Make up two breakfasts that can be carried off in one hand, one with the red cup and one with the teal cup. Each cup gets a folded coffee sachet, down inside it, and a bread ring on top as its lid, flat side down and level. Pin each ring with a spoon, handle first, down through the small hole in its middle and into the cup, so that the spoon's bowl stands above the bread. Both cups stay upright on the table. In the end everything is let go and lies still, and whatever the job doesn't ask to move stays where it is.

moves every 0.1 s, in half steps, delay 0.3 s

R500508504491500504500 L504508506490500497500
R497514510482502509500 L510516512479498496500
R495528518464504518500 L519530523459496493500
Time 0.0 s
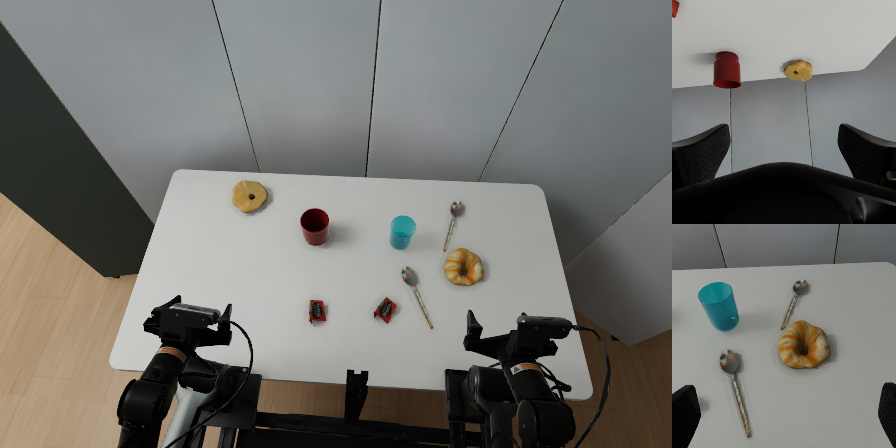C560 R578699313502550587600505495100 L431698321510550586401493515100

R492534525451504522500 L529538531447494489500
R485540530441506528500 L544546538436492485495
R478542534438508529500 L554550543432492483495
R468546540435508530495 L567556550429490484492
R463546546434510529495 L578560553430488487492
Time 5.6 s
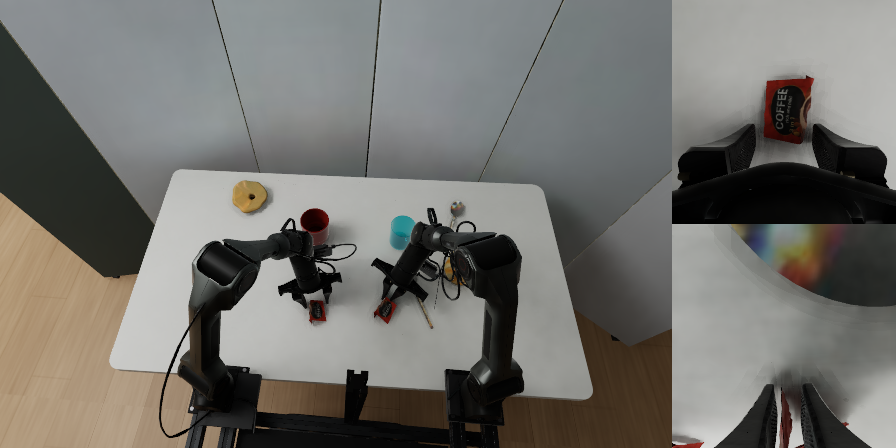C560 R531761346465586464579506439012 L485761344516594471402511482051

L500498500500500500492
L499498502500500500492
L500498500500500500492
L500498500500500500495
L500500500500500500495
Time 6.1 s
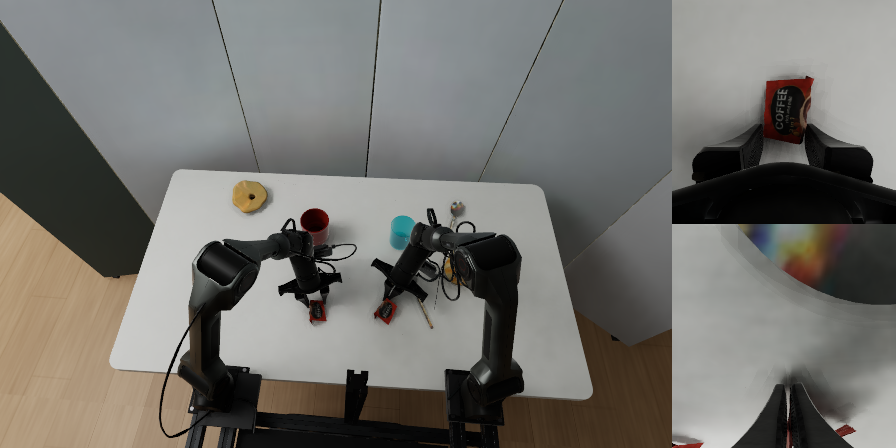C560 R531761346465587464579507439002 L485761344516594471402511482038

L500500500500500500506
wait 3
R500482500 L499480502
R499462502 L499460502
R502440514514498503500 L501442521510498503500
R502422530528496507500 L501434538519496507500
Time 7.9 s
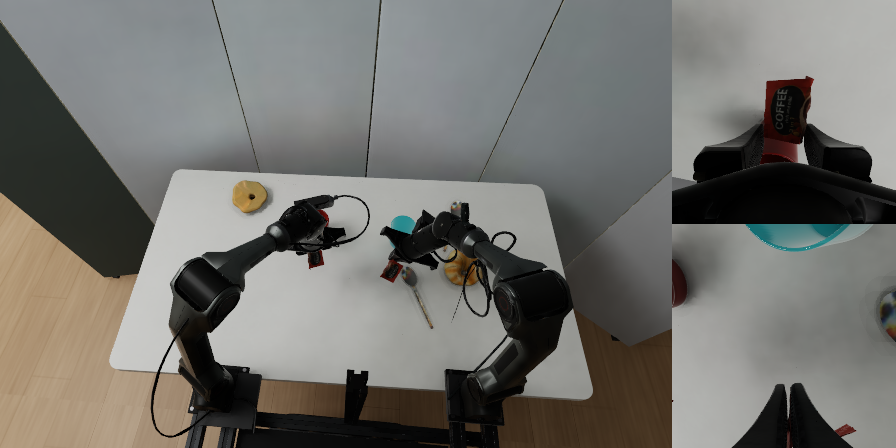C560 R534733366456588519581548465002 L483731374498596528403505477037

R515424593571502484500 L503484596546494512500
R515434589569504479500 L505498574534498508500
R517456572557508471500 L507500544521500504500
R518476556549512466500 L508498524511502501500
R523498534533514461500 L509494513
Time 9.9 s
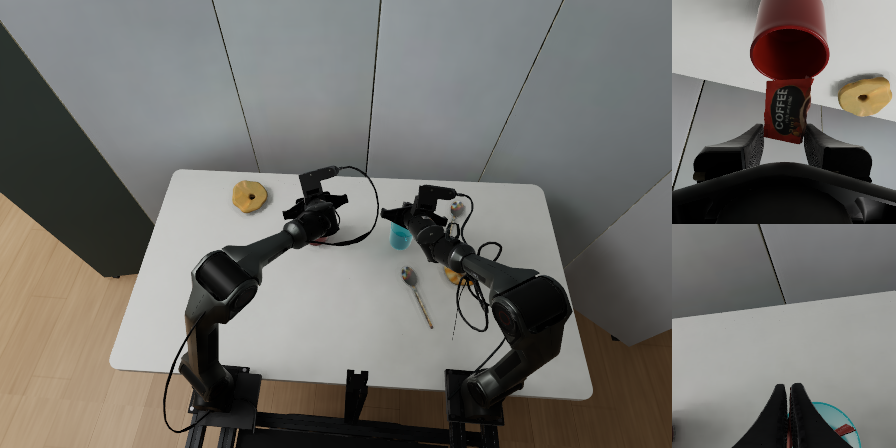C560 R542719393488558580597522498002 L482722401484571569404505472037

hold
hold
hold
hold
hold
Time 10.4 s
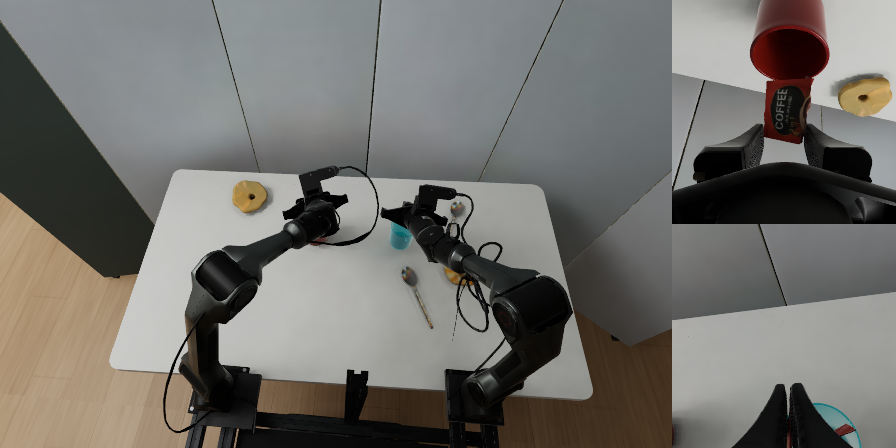C560 R542719393488558581597523498002 L482722401484571569404505472037

R499514502 L497516501
R496528503 L495532502
R496544503 L496550500
R497558501 L494560499
R497562501 L494564499
R497558501 L494562499499498502500
R499540502 L494544499
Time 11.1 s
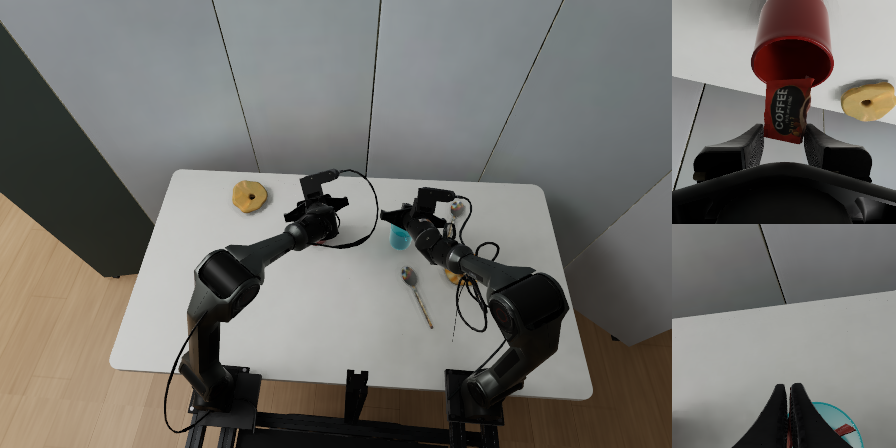C560 R542722394488557581597523498002 L483726401485571569404506473037

R499536502 L492538498
R500536504 L493536496
R501536503 L493538496
R502530501 L493530496
R502526501 L493520496
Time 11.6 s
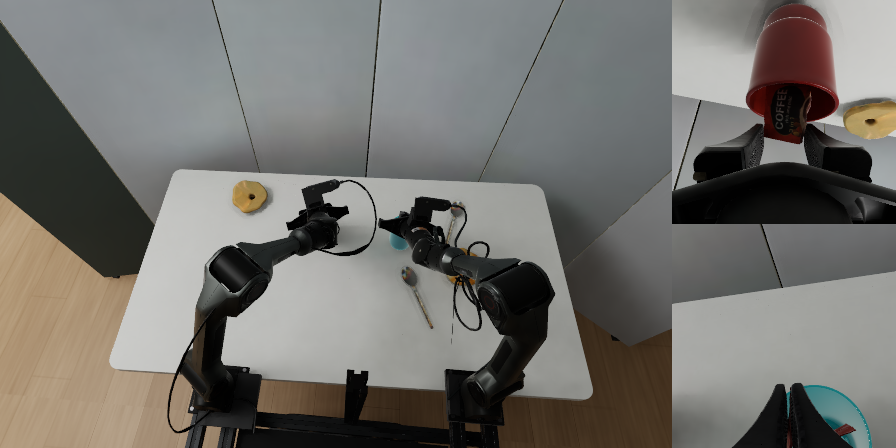C560 R542731393488558581597523498002 L483736402485570569404506473037

R502526501 L492510498
R504526502 L490506497
R502526501 L491506495
R502526501 L491506495
R504524502 L493504496
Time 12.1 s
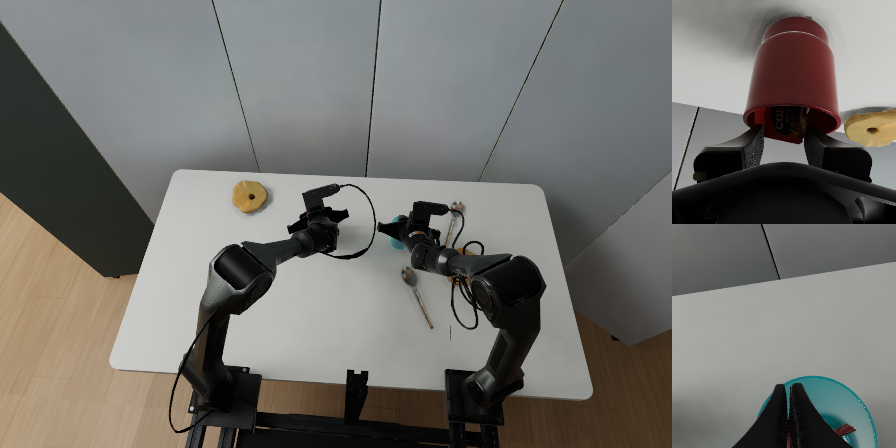C560 R542735393488558581597523498002 L483739402485570569404506473037

R502518501 L495502497
R504514502
R504510502500500500507 L497500501500498500514
R504510500500500500507 L497498501500498500506
R504510500500502500505
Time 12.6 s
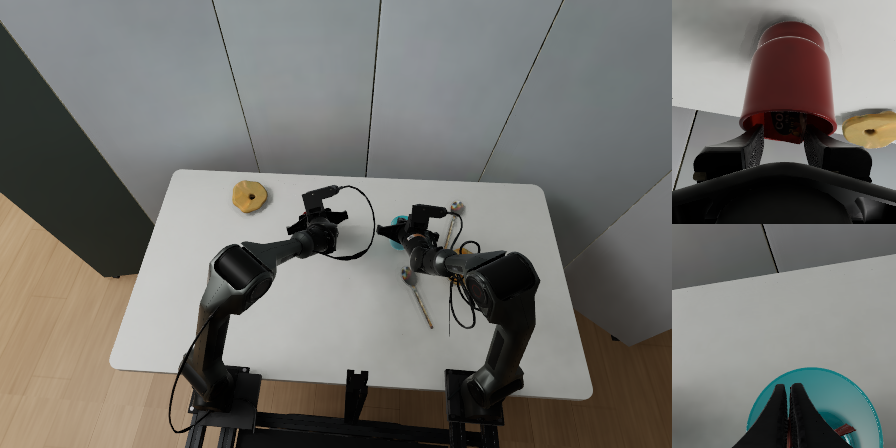C560 R541738394488558581597523498002 L483740401485571569404505473037

R504510500
R504508500
R504506500
R504502500
hold
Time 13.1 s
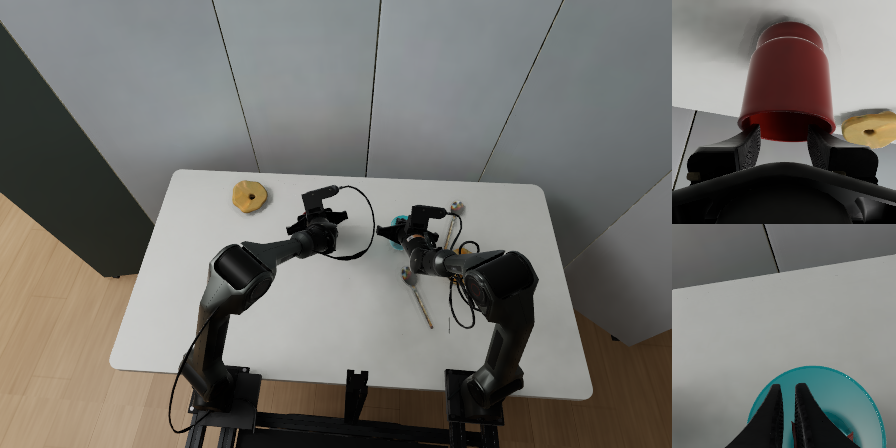C560 R541739394487557581597523499006 L482741401484571569404505473043

hold
hold
hold
R500478500 L502478501
R500456500 L502456501
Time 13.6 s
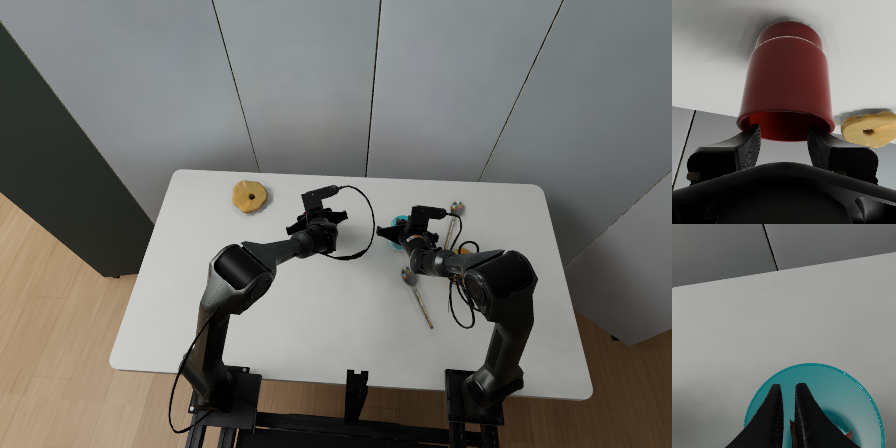C560 R541740393488557581597523499006 L482740401484571569404505472043

R514444503 L516444495499506502500
R527440505497500501500 L532440490499510502500
R564452506492504503500 L569452479499520502500
R596464506488508505500 L605464466499530502500
R627478502484514505500 L634472454499540502500
R640486495480516503500 L646476447498544504500
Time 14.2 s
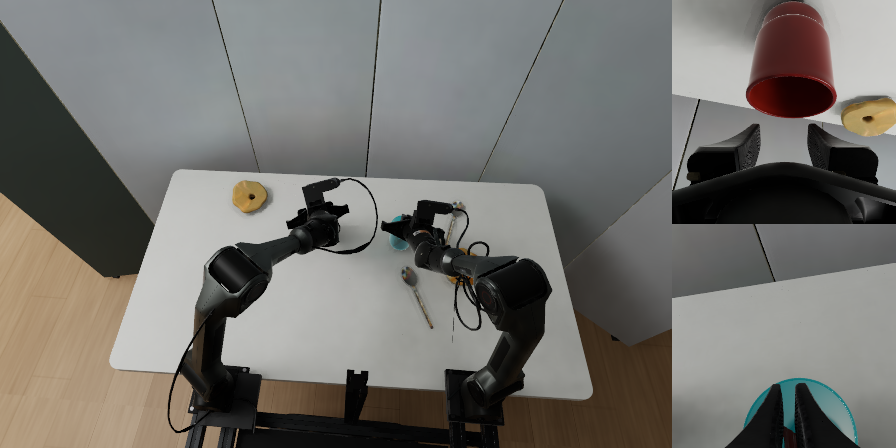C560 R545733393489559580597523496006 L484733401484571568404505473043

R646492487478518504500 L649484441498544504518
R647494485476520503500 L648492439499544506518
R647496481476522503500 L649498437500544504509
R647498476477524502500 L649502437503546504500
R648498470477526502500 L650508435504544502500
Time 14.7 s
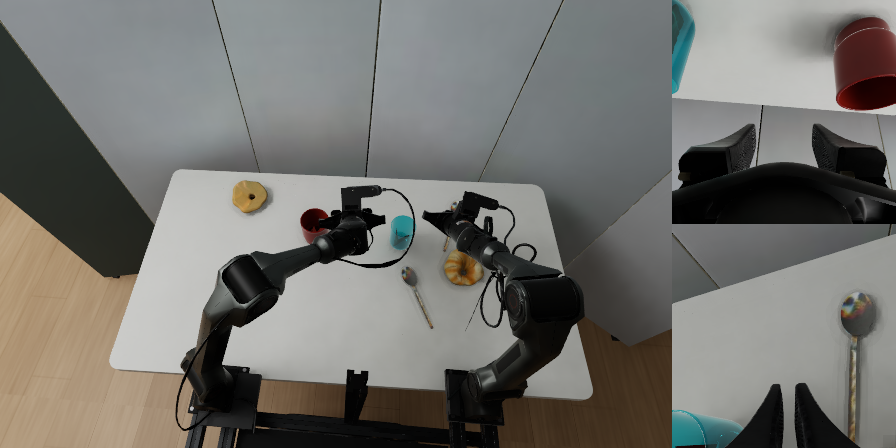C560 R574731392498569572594526478006 L511726392502571570400504499056

R651496467477526502500 L650512435504544502500
R651496465477528502500 L652522436504546500500
R651500463477528502500 L653528439507546499500
R638500463479526501500 L653540443509546496500
R626500465482522500500 L652550448510548494500
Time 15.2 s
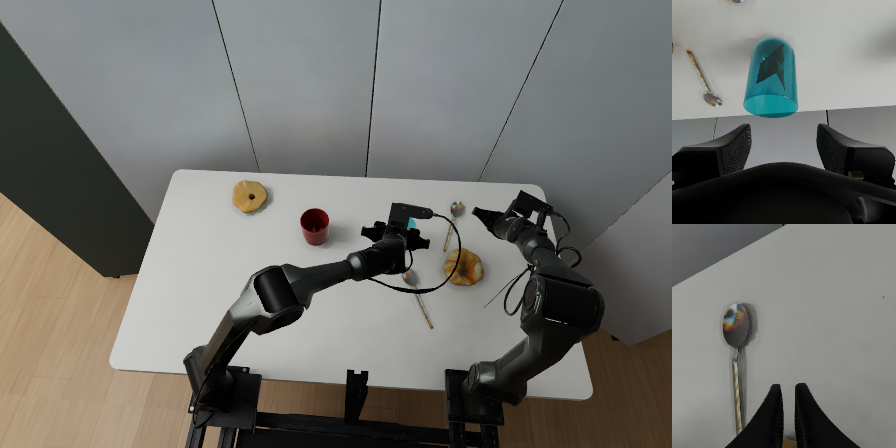C560 R606731387509580560587523456006 L541727380520571568404501528060

R595498472487516500500 L638558458510544494500
R572498478491512500500 L623560466510542494500
R540498487494504499500 L592552477508532493500
R519498494 L571540484505526494500
R506496496 L545518487504518493500
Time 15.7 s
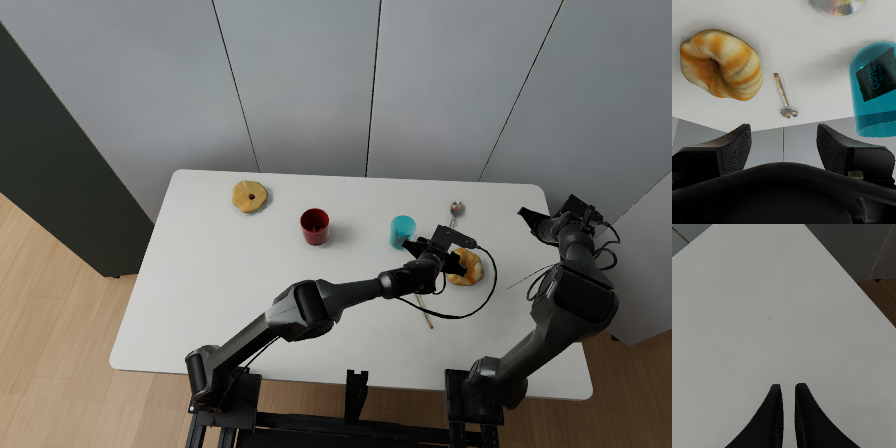C560 R631731381518586548576519438006 L569738372540567563416500554060

R504496497 L529502488503512495500
R504496497 L521494490503508495500
R503496499 L515492492503506495500
R503496499 L515494492502506496500
R503498499 L513496491502506496500
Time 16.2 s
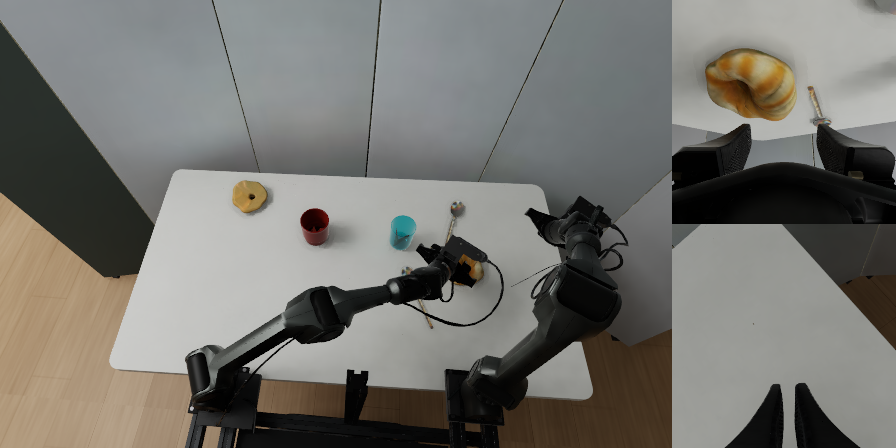C560 R635731380519586547575518436006 L578746370548565559422499563060

L511498492
L508498493
L505500494
L502502496
hold
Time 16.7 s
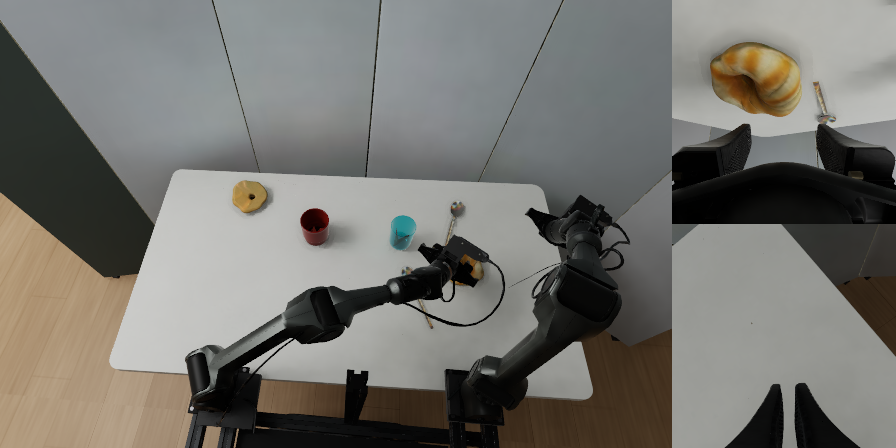C560 R635731380519587546576517437006 L579745370550564559424501565060

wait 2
L504520505
L507534508
L507530508
L506528510
L507520513
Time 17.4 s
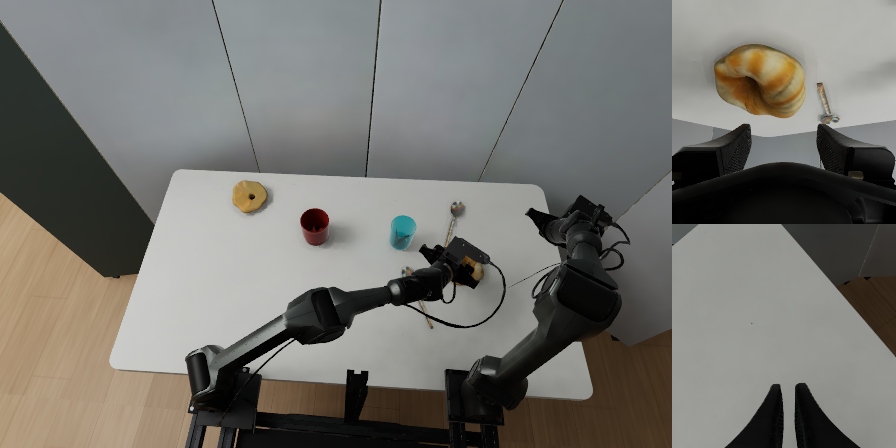C560 R635731380519587546576517437006 L580746370550564558424500565060

L507516513
L503508513
L503506513
L502506514
L502508514
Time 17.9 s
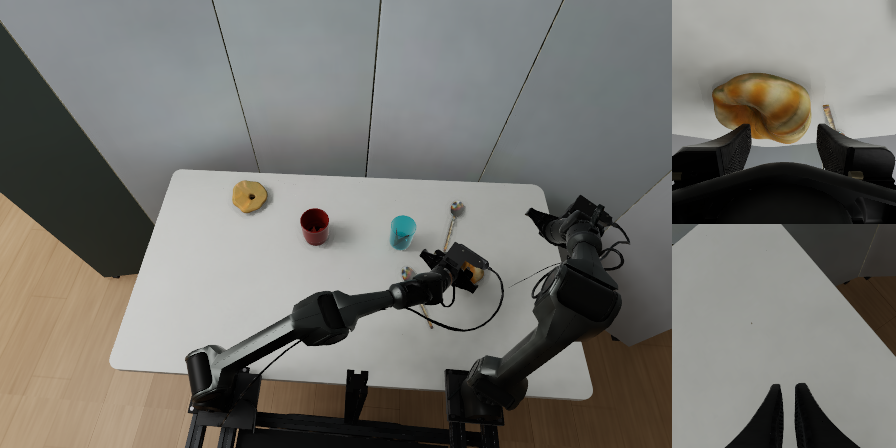C560 R635731380519587546576517437006 L582754370550564558425500566060

L502510514
L502512514
L500506513
L496502512
L495498511
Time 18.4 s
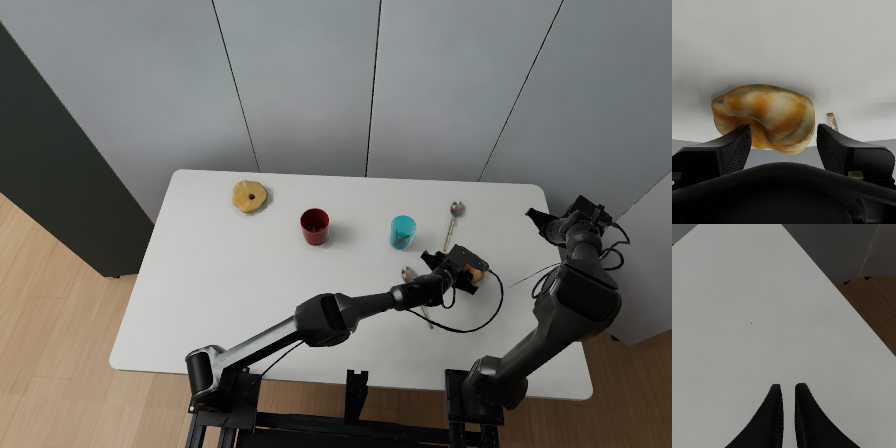C560 R635731380519587546576517437006 L583757370551564558425499566060

L495496511499496497495
L495496511499496497495
L495496509498496499492
L496496507498498499492
L497496505498498499492
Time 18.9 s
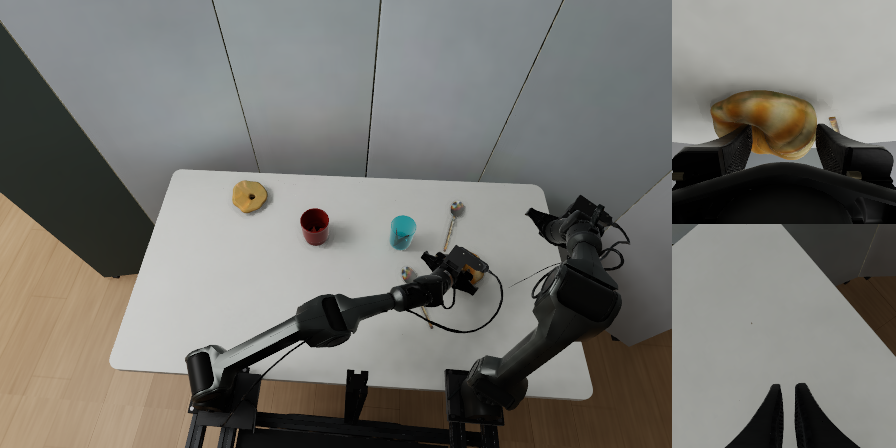C560 R635731380519587546576517437006 L583758370551564558425499567057

L498498504498498499492
L499498502500498500492
L500498500500500500492
L498500499500500500492
L497500501500500500492
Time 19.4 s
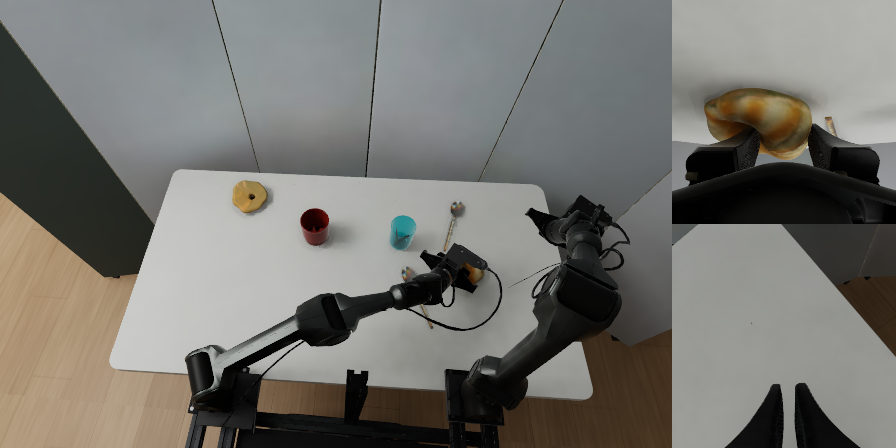C560 R635731380519587546576517437006 L583757372551564558424501566043

L498500499500500500495
L500500500500500500495
L500500500500500500506
hold
hold
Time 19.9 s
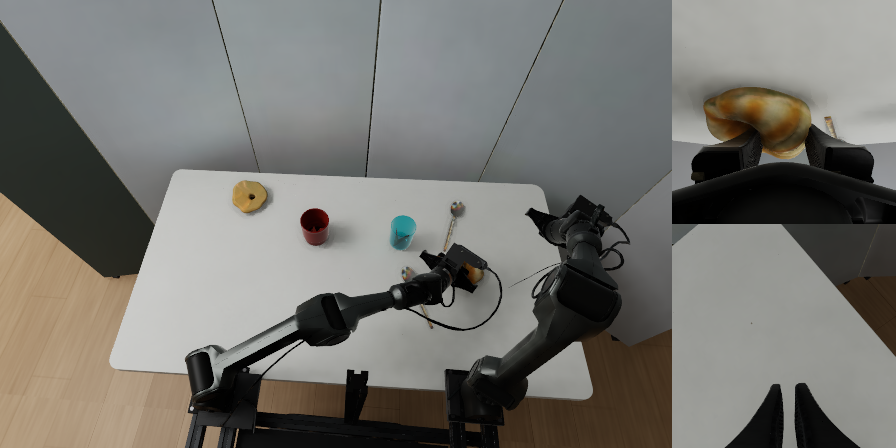C560 R635731380519587546576517437006 L583757372551564558424501565039

hold
R486506511496496503500 L500478500
R469512522493492505500 L499456502
R441526537485484508500 L482428509499496502500
R414536550478476509500 L466406519499494502500
R392544557471470508524 L437390531499490502500
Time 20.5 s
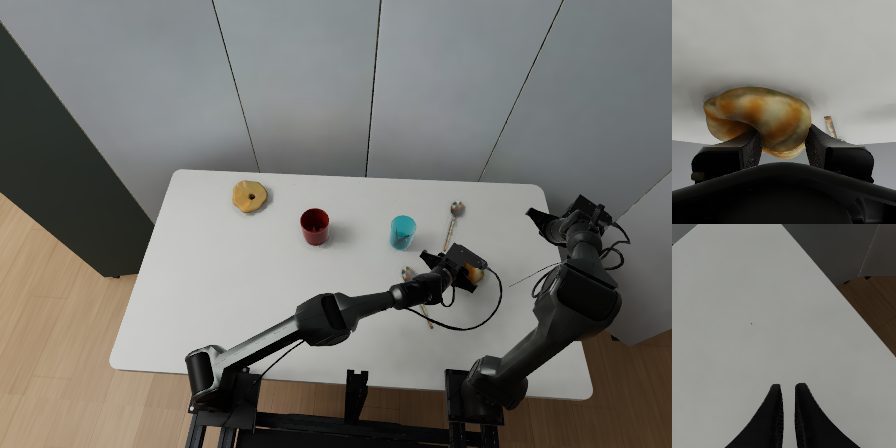C560 R635731380518587546576517437006 L583757372551564558424501565039

R383548557467468508524 L417384536499490502500
R379548557465470507511 L399392540500490500500
R380548555464474504500 L391398543501494498500
R381546556468478502500 L390424549502496496500
R381546556469482500500 L389444555505496496500
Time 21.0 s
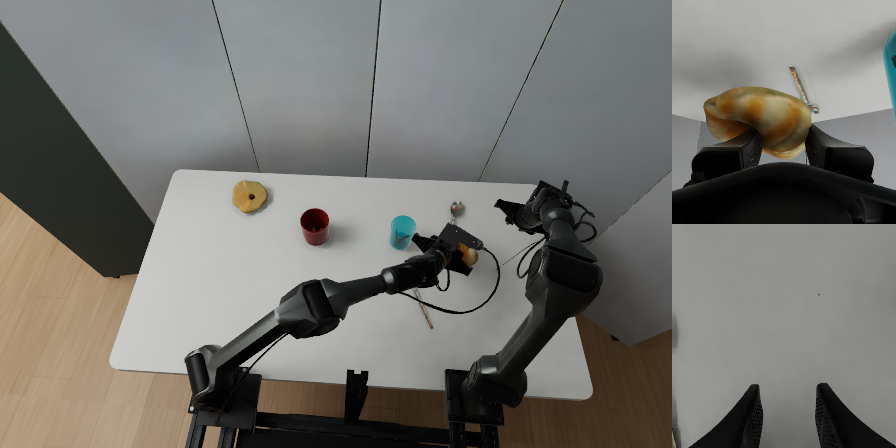C560 R617739392506594532586511450029 L572737376546565560421499562039

R394540549474488498500 L395476556504496497500
R406536540479492496500 L400498555504496497500
R431528525486494497500 L425508541
R449520517489496499500 L447508529500498496500
R470510507494498499500 L477500515
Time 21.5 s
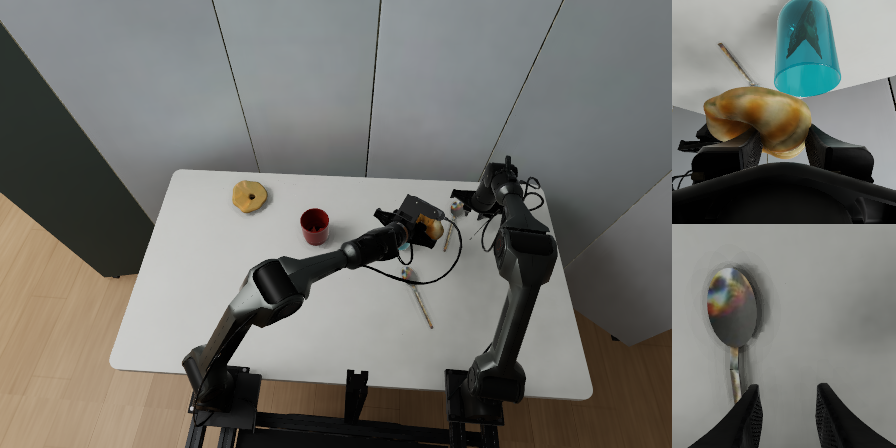C560 R594749405502599513592503462029 L547725387543565563418499557039

R484502501 L498494504
R492500498 L507490499
R493498496 L507490499
R493498496 L505492498
R493498496 L505492498
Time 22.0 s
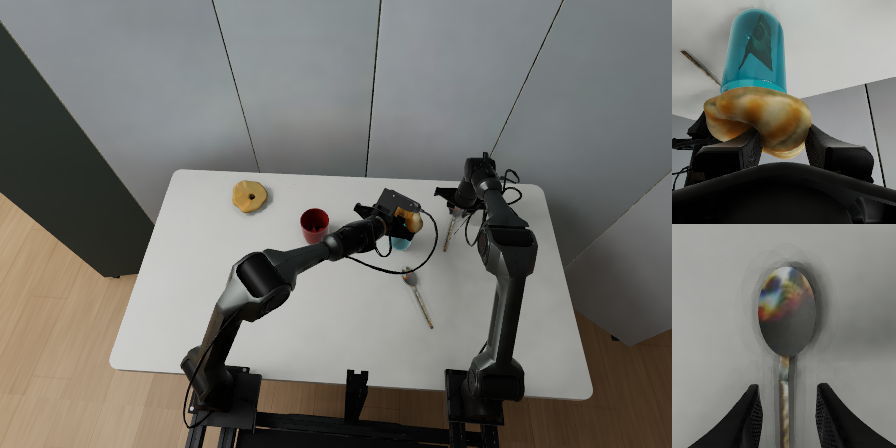C560 R587752409503600509593500464029 L537727393542565564417499555039

R493498496 L505492498
R496500498 L503496499
hold
hold
hold
R499516497 L503510499
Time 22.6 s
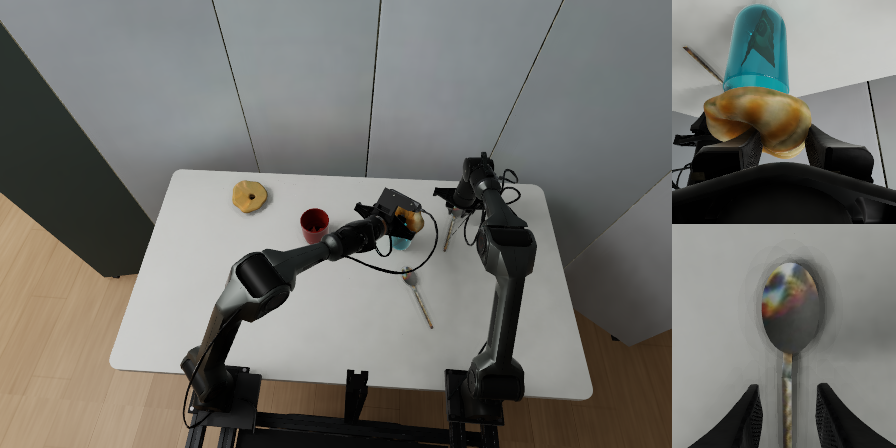C560 R586752409503600508593500464029 L538726393543564564417500556039

R497528496 L505520498502502501500
R497530496 L505520498
R497532501 L504528497
R499532502 L502536496
R499530502 L503540495
R499524502 L502534496
R499520502 L502526496
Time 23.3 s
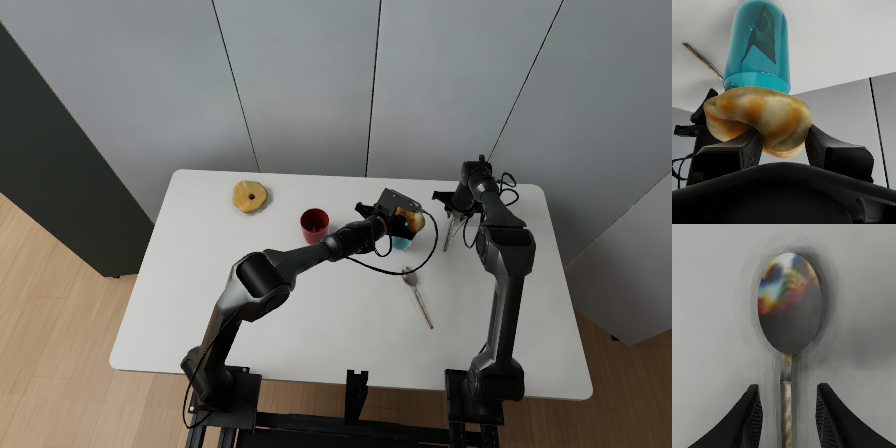C560 R586756408503600507593499464029 L538727393544562565417500556039

R499520502 L502520496
R499524502 L500518496
R500526500 L500518496
R500522500 L500516496
R500516500 L502512496
